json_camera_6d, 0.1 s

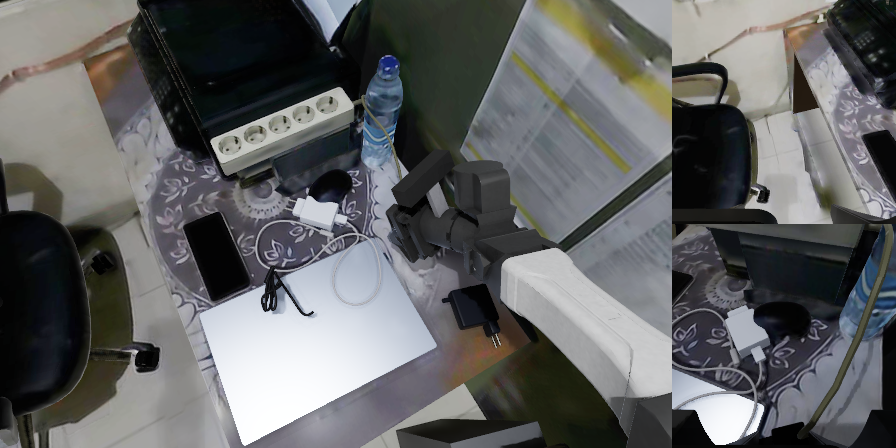R 110 13 691, -56 -21 80, 70 -63 33, 40. L -422 98 462, -19 -42 89, 97 -21 10, 74. Camera 699, 0 -42 -91
{"right": {"position": [0.110, 0.013, 0.691], "rotation": [-0.438, -0.747, -0.501, 0.703, -0.632, 0.327], "gripper": 0.040}, "left": {"position": [-0.422, 0.098, 0.462], "rotation": [-0.142, -0.881, -0.451, 0.972, -0.210, 0.103], "gripper": 0.074}}

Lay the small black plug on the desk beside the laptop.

{"right": {"position": [0.114, 0.033, 0.713], "rotation": [-0.468, -0.712, -0.522, 0.665, -0.674, 0.323], "gripper": 0.020}, "left": {"position": [-0.422, 0.098, 0.462], "rotation": [-0.142, -0.881, -0.450, 0.972, -0.210, 0.103], "gripper": 0.074}}
